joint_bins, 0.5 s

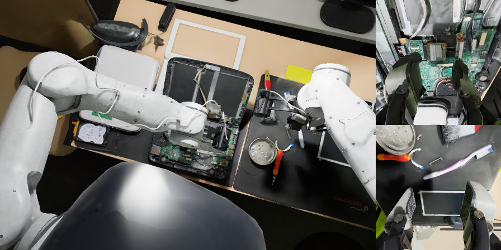R joints 16 -56 -27 -80 -16 -51 59, 473 -203 172, 0 0 -100, 99 17 0, 60. L joints 14 -70 14 -95 24 0 -71, 306 47 49, -1 1 -100, -99 -17 1, 35. Camera 190 -8 1045, 16 7 -99, 41 -91 0

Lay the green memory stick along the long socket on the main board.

128 128 128 128 128 128 128 126 109 174 132 83 121 124 126 76
